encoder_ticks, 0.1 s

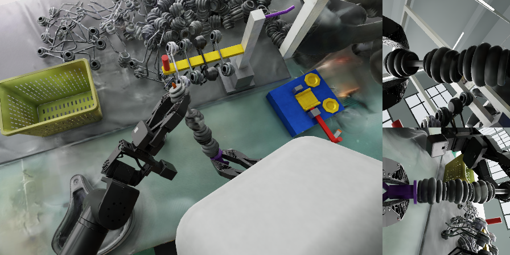R joints 24 -62 44 -130 -36 -11 -13, 254 -51 153, 66 67 -35, 61 -74 -27, 23. L joints 1 41 -34 -112 -101 4 31, 403 3 323, 49 -81 32, 71 16 -68, 49. Camera 152 58 894, 27 -9 -96, -30 -95 0
2323,1345,2550,574,1638,1922,1900,23,2060,2511,1665,770,897,2093,2402,49

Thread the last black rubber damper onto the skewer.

2323,1345,2550,574,1638,1922,1900,0,2065,2509,1662,772,893,2097,2404,8
